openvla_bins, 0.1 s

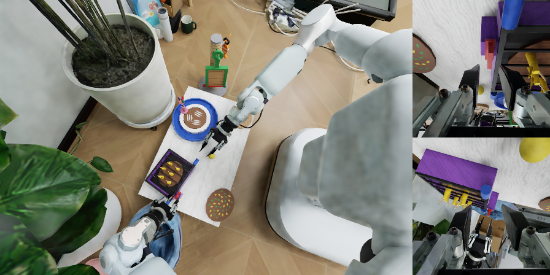R -8 67 766, -62 70 36, 78 61 14, 36. L -126 246 713, 29 -14 95, -82 -54 17, 23. Camera 1068, 0 -29 -96

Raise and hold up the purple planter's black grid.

128 128 128 128 128 128 91 128 126 120 127 128 128 60
